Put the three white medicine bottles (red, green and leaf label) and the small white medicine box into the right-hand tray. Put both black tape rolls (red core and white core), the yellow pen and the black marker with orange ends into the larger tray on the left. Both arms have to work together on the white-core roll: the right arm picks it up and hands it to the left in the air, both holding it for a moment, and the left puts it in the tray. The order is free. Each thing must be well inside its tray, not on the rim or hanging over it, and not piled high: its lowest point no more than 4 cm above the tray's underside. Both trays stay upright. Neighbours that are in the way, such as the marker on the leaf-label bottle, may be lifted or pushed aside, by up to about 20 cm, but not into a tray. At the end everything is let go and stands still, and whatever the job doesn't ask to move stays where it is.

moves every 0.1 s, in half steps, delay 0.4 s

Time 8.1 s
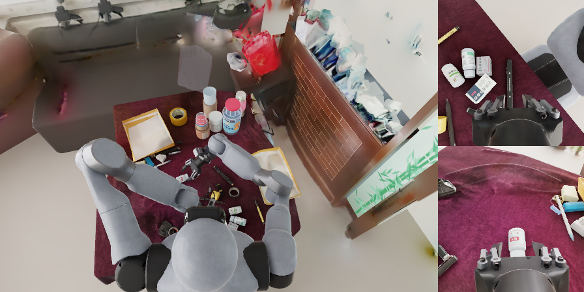C557 R454821405438576481457487589060e563753357 L493807331527595486456500410035e411669348

R496506496500498500464e496488506
R498502498500498500475
R502502502500500498490
R500500502500500500490
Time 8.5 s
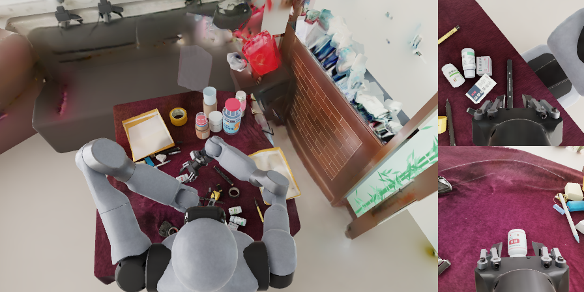C557 R451824405438576481457487589055e561753357 L493807331527595486456500410035e411669348

R500500498500500500490
R500482498
R498464498
R498438502e515464513
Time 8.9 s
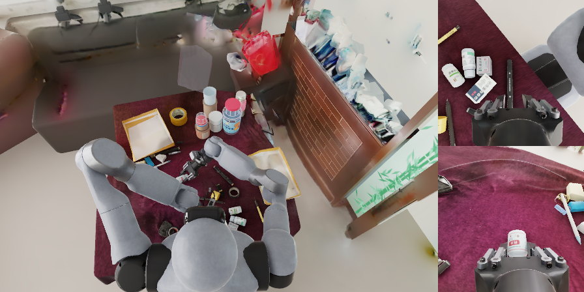C557 R451825405438576480456487589035e561751358 L493807331527595486456500410035e411669348

R498424504e519456515
R502442504
R500464498
R500484498
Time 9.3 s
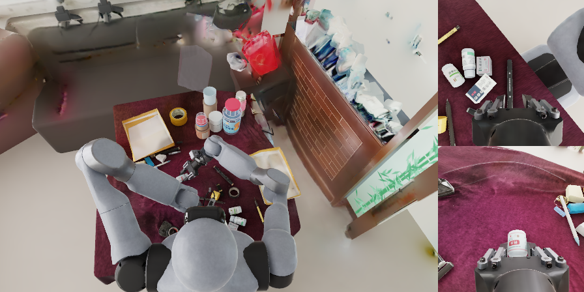C557 R451820404438576480456488589035e562750359 L493807331527595486456500410035e411669348

R498490502
R498496500
R500496500
R500496500
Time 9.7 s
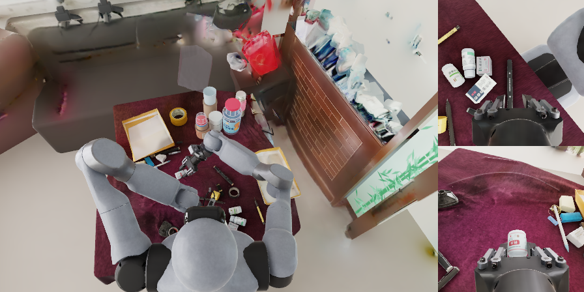C557 R451811404438576480456488589035e564744361 L493807331527595486456500410035e411669348

R498496500
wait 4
R516498501500502500490 L501500508502502500500
R534498504500504500490 L503500518
R576496509498508498490 L505500540502506500500
R606494507496512498490 L508502557504508502500
R630494511496514500490 L512502583508508503500
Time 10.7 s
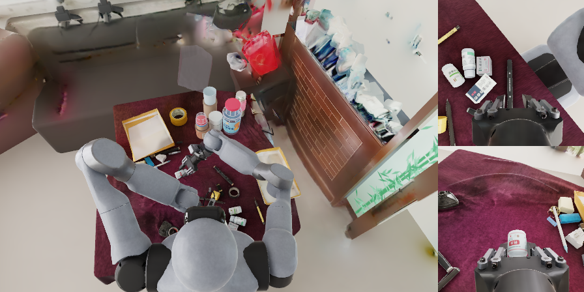C557 R452810404438576480456488589035e567744360 L494807331527595486456500410035e412669348

R634494507496514500490 L515502595508512501500
R636494507496516498490 L517500607508512501500
R634492507496516498490 L514502609506510502500e509526519
R636492507494514500490 L515504607506510502500e504538522
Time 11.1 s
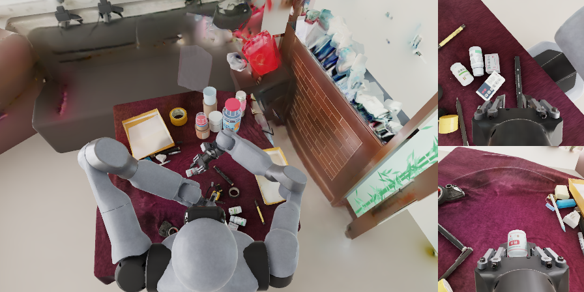C557 R472808407437576484464489593035e581742355 L495807341526596486450501413035e415668349

R638494510496514500490 L521504606506510500500
R637494514496516498490 L521502606508512501500
R638494512494516498490 L519502606508512501500e518536523
R637494514496516500490 L515502605508510503500e512548525
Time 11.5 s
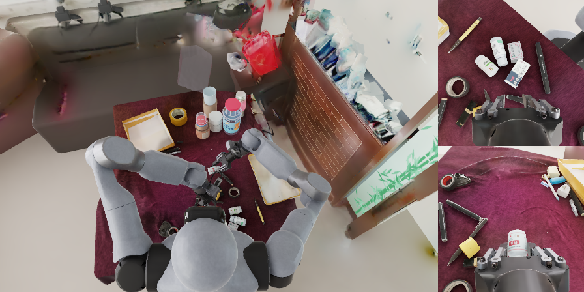C557 R501806409436576488474493596035e599739345 L498807362523596488442504418035e419671352

R643494514496518498490 L519504604506510500500
R643496514496518498490 L521502604506512500500
R641494514496516498490 L517504605506510500500
R633512515496516498490 L517508597506510500500e522560524
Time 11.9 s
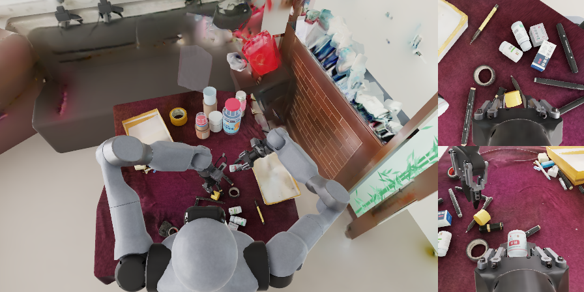C557 R529804412436577493484496599035e611736336 L501807383521597491435507425035e424677356

R623528517496516500490 L514514589506508502500e516568523
R572562507496510500490 L520530558504504498500
R532588502e489516509 L519544537
R504582494e487514515 L511548513
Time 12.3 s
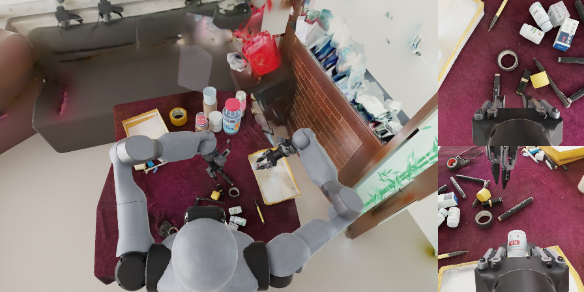C557 R554803414437577498494498600035e617733329 L505808401520598492428509431035e429683360

R505566492 L506542502e497552508
R504544496 L502530500e488548505
R502534496 L506520496
R504518498 L504508498
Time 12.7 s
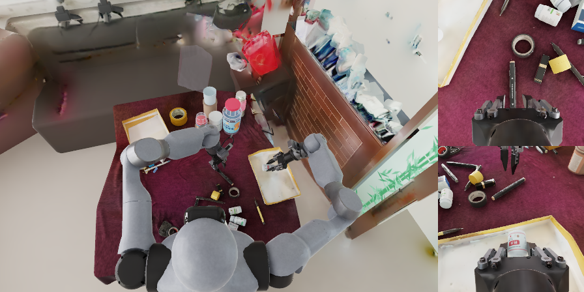C557 R566815416436577501500499600035e617734329 L508814411520598494426511433035e433694364

R502510496 L500504500
R502508496
R502508496
R502506496
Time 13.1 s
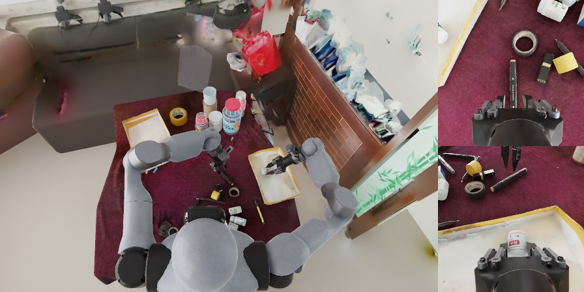C557 R567822416436577500500499600035e615737330 L509818412519598494426511433035e433701365

R502506496
R502506496
R500504498
hold
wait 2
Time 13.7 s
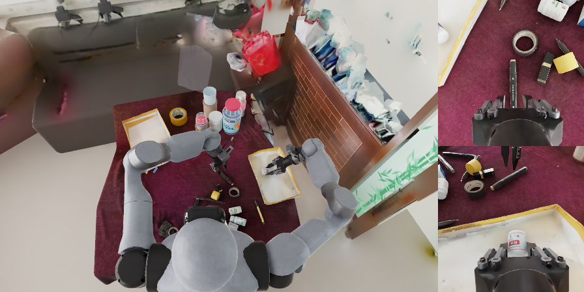C557 R567823415437577500500500600035e615737330 L509819412519598494426511433035e433701365

R500500500500500500518 L502512500
R500500500500500500518 L504522498
R500500500500500500514 L504530496
L504534496e498542502
R502484500e506478500 L504528498e494544502
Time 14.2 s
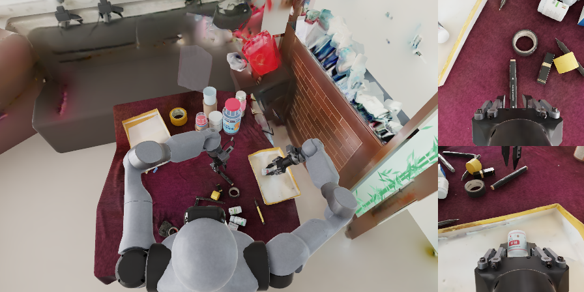C557 R567823415437577500500500600037e615737330 L509819412520598494426511433035e433702365

R506470500e510470499 L506520494
R518438503 L502508500500500500471
R520416499 L500502500500500500471
R516416503 L500500500500500500482e490518499
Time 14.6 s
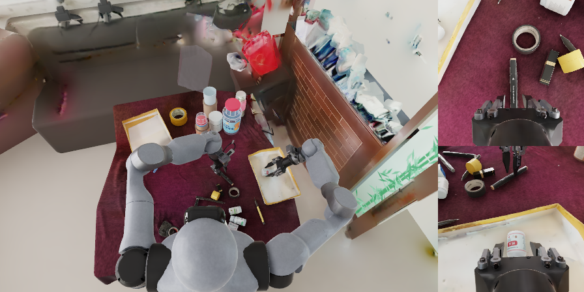C557 R567823415437577500500500600052e615736330 L510825411519598494426510434035e434707365

R512426505 L500500498500500500493e488520499
R506450502 L502500496498500498493
R504466504 L502500496498500500493
R500482502e504476500 L500480500
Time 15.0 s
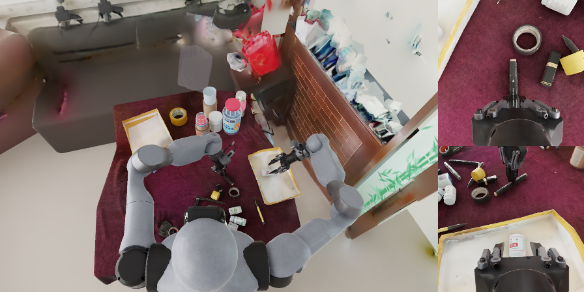C557 R571809415437578500500500600052e618730329 L510827411519598495426510434014e433710365

R500488502e504474502 L500462500
R504498498 L502438504e474484496
L500426504e470480496
R500496500 L504440504
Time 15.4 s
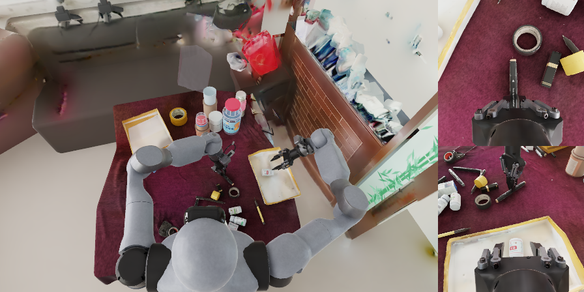C557 R571803415437577500500500600052e619727328 L510826411519598494426510433014e432711365

R500494500 L502460504
R500496500e502484502 L498484500
Re500484502 L500492502
hold
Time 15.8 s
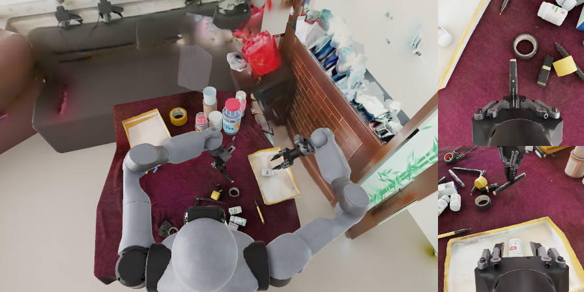C557 R572803415437578500500500600052e619724328 L510815411519598493426510433014e429708365

hold
hold
hold
hold
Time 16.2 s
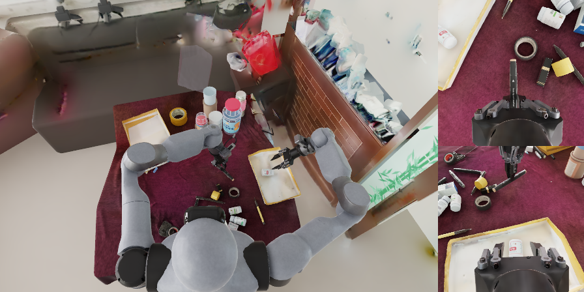C557 R572802415437578500500500600052e619722329 L510812411519598493426510434014e428706365

hold
hold
hold
hold
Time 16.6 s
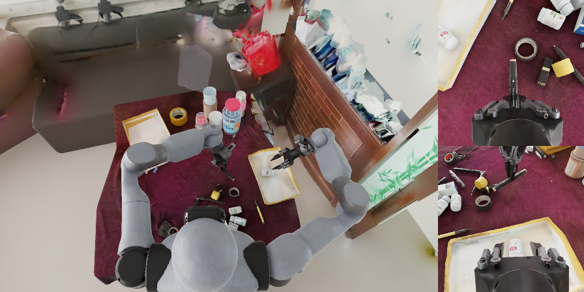C557 R572802415437578500500500600052e619722329 L511812411519598494426510434014e428706365

L483498507502494500490
L467496516502488498490
R494500494500500498500 L429488535504476496490
R491500485498502498500 L400482551506464496490
R481502463494504494500 L380478560508458497490
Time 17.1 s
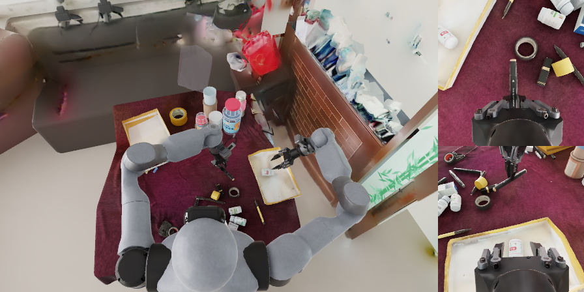C557 R572802415437577500500500600052e620722328 L509812412519598494427510432014e425706364

R474504446493504491500e522472465 L378476560508456495490
R459504427491504489500e525472458 L376476560508456495490
R452506412487506485500 L373476561508456495490
R446506404487504487500 L375476562508456495490
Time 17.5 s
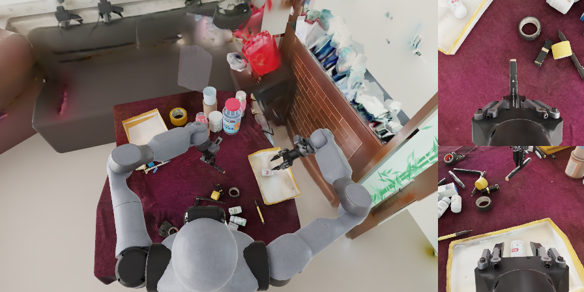C557 R570802412439579501503502600052e622720325 L490809422522598504446515417014e412704360

R444504406489504487500 L375476566508454495490
R448506404487506485500 L375476568508454495490
R444504404487506487500 L373474567508454495490
R446504404489506487500 L371476567508454497490
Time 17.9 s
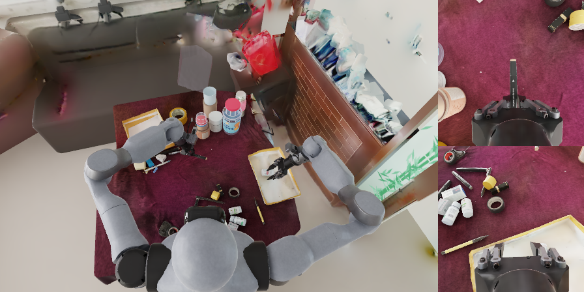C557 R563803398445584498508508599052e626717317 L467805433522596515473521406014e398703353

R448504404489506485500 L371478567508454497490
R446504404487506487500 L371480565508454495490
R446504406487506487500 L367482567508452495490
R452506412489506487500 L392526555506462496490
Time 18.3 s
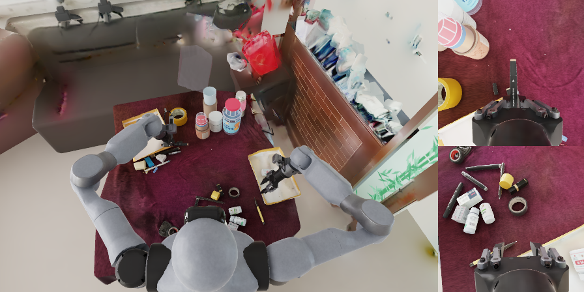C557 R553805380454589493516516597052e629715310 L440800447518594528506527404014e389704347

R464510409487508481500e458342557 L419568543506472496490
R478526416489508481500e458380551 L463600515502486498490
R489538431491506485500e465434544 L488602503
R489538459494500494500 L506582498
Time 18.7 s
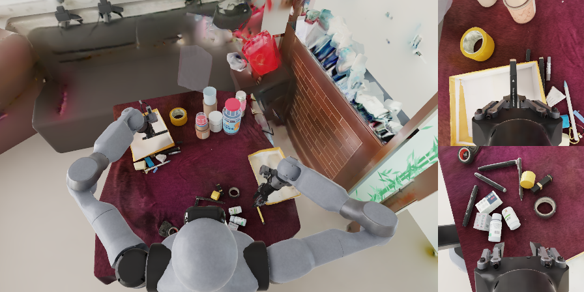C557 R542805363460591488522522595052e629709309 L414797460510592538538532413014e387707345

R487534483 L504562498e521520515
R491526489 L502538502e519506513
R494516494e476474528 L498528500
R498506500e478470523 L500512502
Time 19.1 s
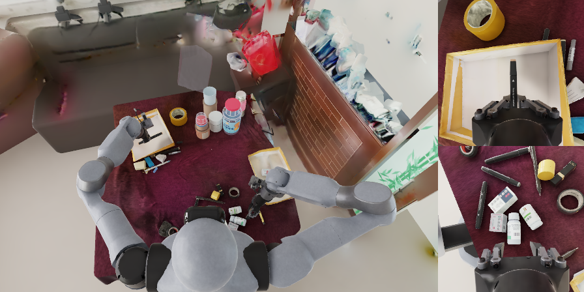C557 R536810350467593485529525592052e623691319 L406816464507591541546533418014e389717348

R508504503 L502506500
L504500502
L506500502
L506500500
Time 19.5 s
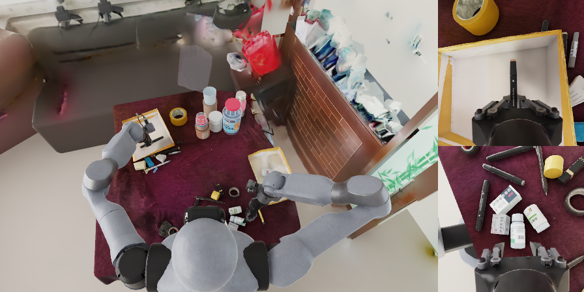C557 R534815348467593484528526592052e620690323 L406824464507591541546533418014e392719350

hold
hold
hold
hold
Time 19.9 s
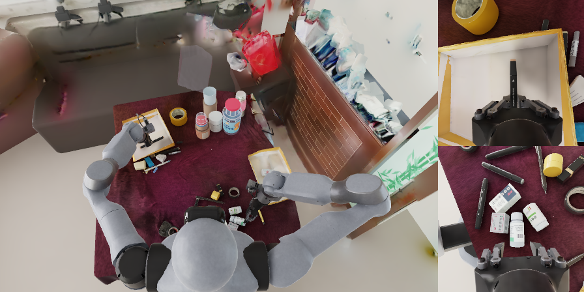C557 R535815348467593484528526592052e619689324 L406823464507591541546533418014e392720350

R494514496 L500500500500500500518
R488528495500502500500 L500500500500500500518
R484536493e471496540 L500500502500500500514
R484538493e463490548
R495532492 L500486498
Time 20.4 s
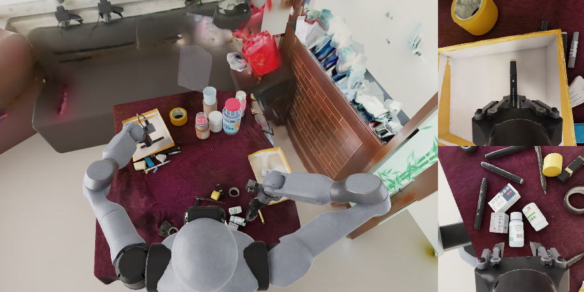C557 R535816348468593484529526592052e618689325 L406824464507591541546533418015e392720350

R495524492 L500474496
R496512498500500500469e474486524 L498442496e484452493
R496502500500500500469e472474522 L497420492e479438487
R504500502502500498479 L494406494
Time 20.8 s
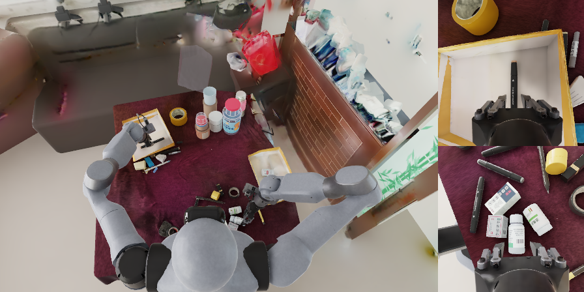C557 R531822347467593484529526592052e613688332 L406823464507591541546533418031e392719350

R502500502500500498489 L499408492
R502500502500500500490e481480513 L500424494
R500500502500500500490e477478514 L500436498
R504482500 L500460498
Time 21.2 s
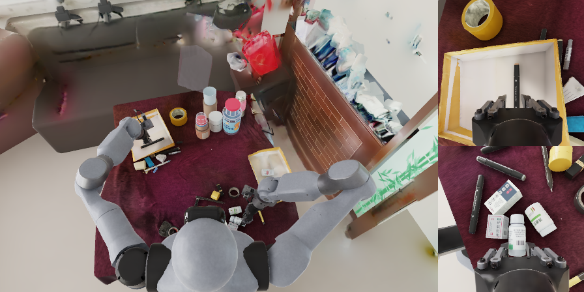C557 R531825347467593484529526592032e609686336 L406809462507591540546533418031e389710347

R502462500 L498472500
R496440500 L498488498
R496428500e490434467 L496496500
R496444500e479438479 Le506486502
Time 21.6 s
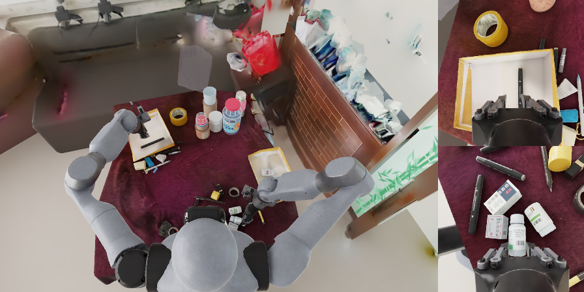C557 R531824347468593484530526592032e607683337 L406797461508591541546533418031e386703345

R500464500 Le508484505
R500484498 L498496502
R498494500e488484503 L500496502
hold
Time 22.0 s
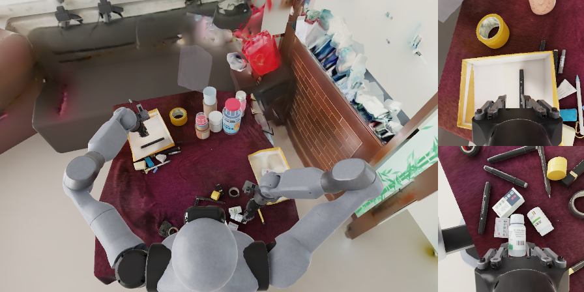C557 R531813347468593484530526592032e608676332 L406795461508591541546533418031e385702344

hold
hold
R496498500
hold
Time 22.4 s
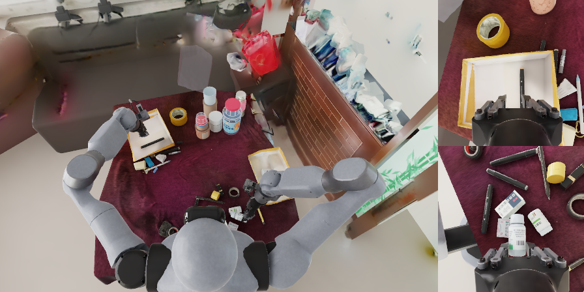C557 R531810347468593484530526592032e606672330 L406795461507591541546533418031e386700344

hold
hold
hold
hold
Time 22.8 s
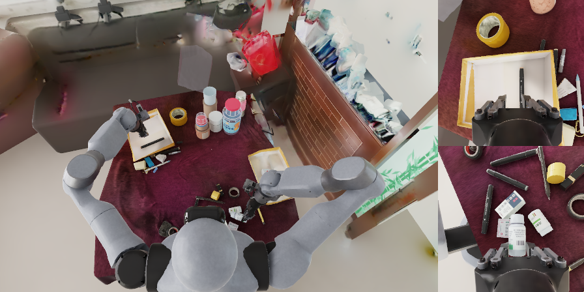C557 R531810347468593484530526592032e606671330 L406795461507591541546533418031e386700344

R509498517502496500490 L515502491500504500500
R516496533504494500490 L529502482498508500500
R537494577508488499490 L561506458498520502500
R551490608510480499490e477490518 L584510442498528504500
R563490635514478497490e478498523 L609514425496534502500
R567492639514478497490 L620512420496538502500
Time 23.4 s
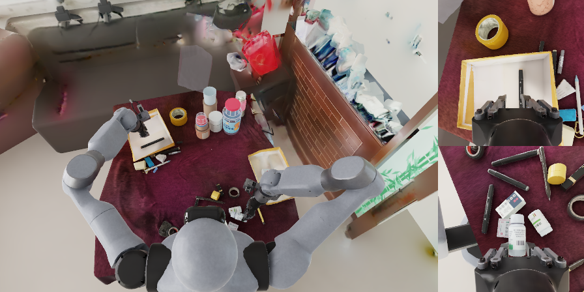C557 R532810348468593484528526593032e605670331 L408795460508591541544533417031e386699344

R564490643512478497490 L620512418498538504500
R566488643512478497490 L620512420498538504500e510474501
R566488645514478499490e494542534 L618512418496538502500e518474507
R568488643514478499490e498552536 L618510418496538504500
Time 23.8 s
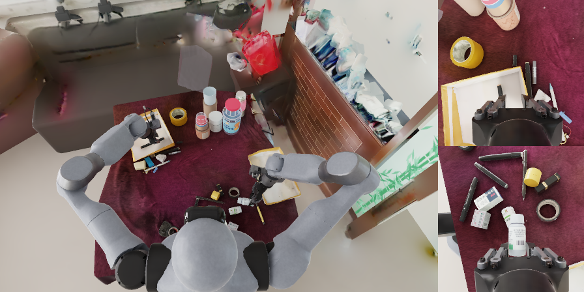C557 R543807372471594486510518598032e601670335 L429797446515592536523532408031e384696341

R562488643514480499490 L616512420498538504500
R564488643514478497490 L620512418498538502500
R563502637514480497490 L618512420496538504500
R565516633514482497490e470592554 L620510420498538504500
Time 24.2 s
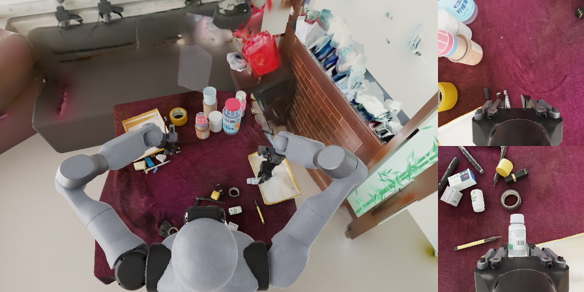C557 R555805396474596488494511599032e597675342 L450799433521593530500531405031e386692342

R543554581508490499490e481594541 L618508422498538502500
R519584539 L616510420496538502500
R508582507 L616512420498538504500
R504562502 L616514418498538504500
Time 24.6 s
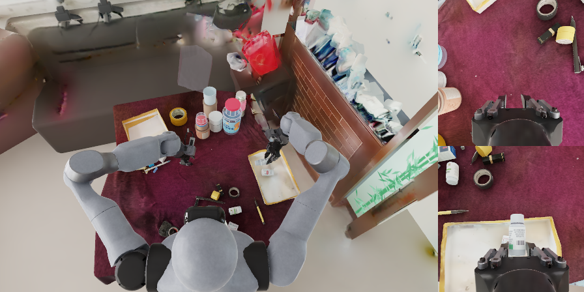C557 R568805426477597492474501597032e591688352 L477801415526594521471529409031e394689348

R502540504 L616514418496538504500
R500530500 L616514420496538504500
R500514502500498500518 L616512424498536502500
R500504502500498500518 L615510426498536502500
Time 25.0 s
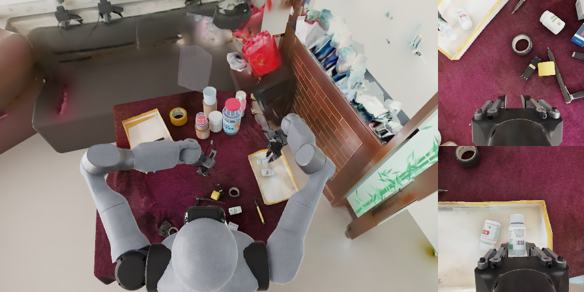C557 R570818431476597494475500597032e588701357 L498803401529595513449527418031e405688354

R502500502500500498513 L614510424498536504500e590536526
L615510426498536504500e591546522
R502486500 L607522433496530500500
R504472500 L594532446498526500500
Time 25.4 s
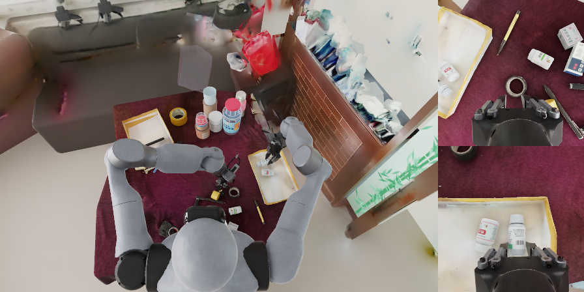C557 R570823431476597494474500597046e587704358 L525806382529596502426523437031e426690361

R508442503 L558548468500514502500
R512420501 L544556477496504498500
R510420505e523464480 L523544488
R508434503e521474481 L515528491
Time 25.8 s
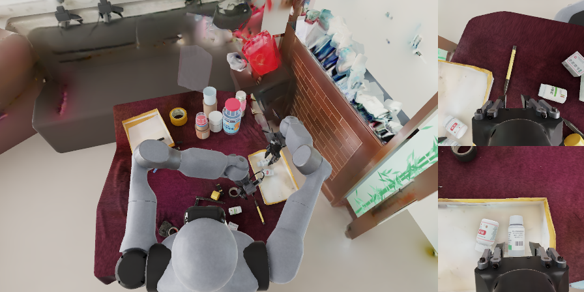C557 R570821431477597494474500596049e587703358 L544809370526596495413521455031e441698365

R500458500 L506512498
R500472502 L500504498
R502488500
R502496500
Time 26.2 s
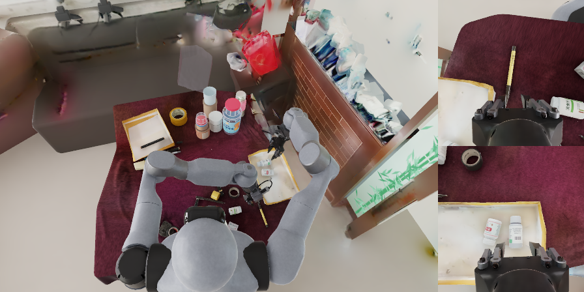C557 R572805431477597494474500597049e590695355 L551819366526596494411521459031e444720366

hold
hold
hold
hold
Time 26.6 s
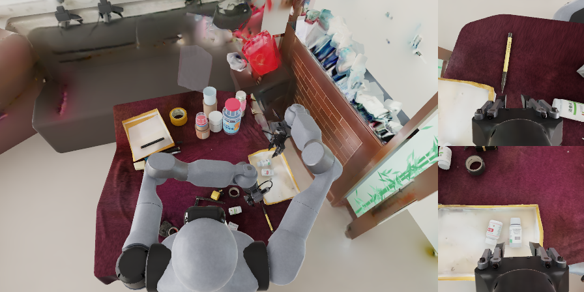C557 R572802431477597494474500596049e591693354 L552819366526596493411521459031e444723365

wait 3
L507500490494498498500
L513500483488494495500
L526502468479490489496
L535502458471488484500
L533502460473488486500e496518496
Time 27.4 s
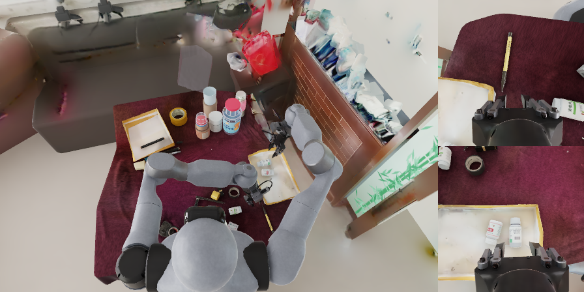C557 R572802431477597494474500597049e591693354 L552819366526596493412521458031e444723365

L528500468477488488500e500504500
L517502481486494493500
L511502489490496495500
L506502494494498498500
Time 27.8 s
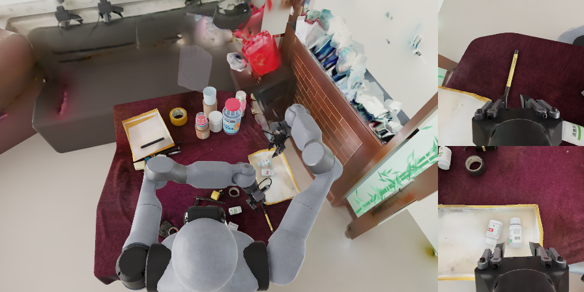C557 R572802431477597494474500597049e591693354 L557819358535591479417520449028e443729364

Le502488502
Le502484504
hold
hold
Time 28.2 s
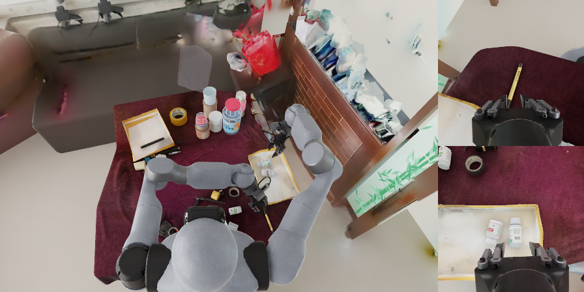C557 R572802431477597494474500597049e591693354 L561819354541587472420519443027e443730364

hold
hold
hold
hold
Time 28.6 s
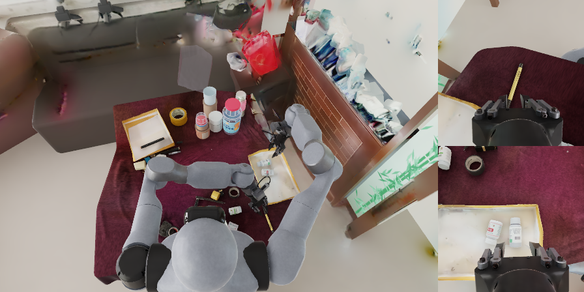C557 R572802431477597494474500597049e591693354 L561819354541587471420519443027e443730364

hold
L504510496
L509518493
L513528489
L513532489
L515524485e500578474
L513516489
L508510495498498500473
L502506496500500500473
